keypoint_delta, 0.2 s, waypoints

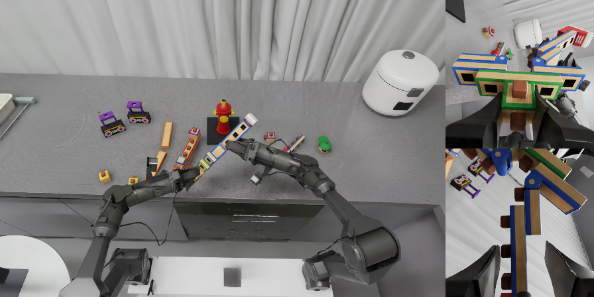R 30 627 433, -93 -4 36, -22 -73 -65, 50. L -81 679 358, 87 18 46, 30 -94 -19, 31. Camera 870, 0 83 55, 100 0 0

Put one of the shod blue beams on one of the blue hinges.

R499499504500495502504483499 L501505497494535498512477486
